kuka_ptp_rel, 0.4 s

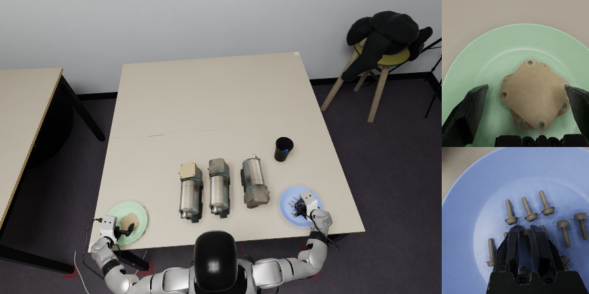R joints -18 -61 -1 36 24 20 59, 281 -354 15, 57 28 -77, 43 -90 -2, 10. L joints -1 72 13 39 -42 11 -56, 263 403 41, 75 -21 -62, -26 -97 2, 81. Camera -86 -8 1174, 52 -2 -85, -7 -100 -2

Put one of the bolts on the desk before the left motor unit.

R: PTP_REL {A1 3.22, A2 -6.75, A3 -3.72, A4 -9.37, A5 4.66, A6 8.82, A7 0.88}
R: GRIP(0.0)
L: GRIP(81.8)
